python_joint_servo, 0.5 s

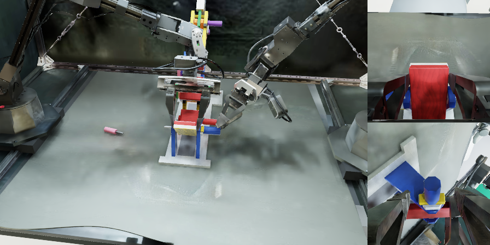R joints -22 7 42 73 50 116, -22 -82 93, -61 50 -61, -71 -1 71, 44. L joints 11 32 -8 -43 81 113, -55 -3 110, -71 2 -71, 1 100 2, 51. Camera -745 -87 587, 82 11 -56, 13 -99 0
right.servo_j([-0.379, 0.120, 0.733, 1.268, 0.880, 2.031])
right.gripper.move(0.044)
left.servo_j([0.200, 0.554, -0.146, -0.743, 1.406, 1.966])
left.gripper.move(0.051)

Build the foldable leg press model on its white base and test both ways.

right.servo_j([-0.421, 0.078, 0.743, 1.222, 0.915, 2.058])
right.gripper.move(0.045)
left.gripper.move(0.011)
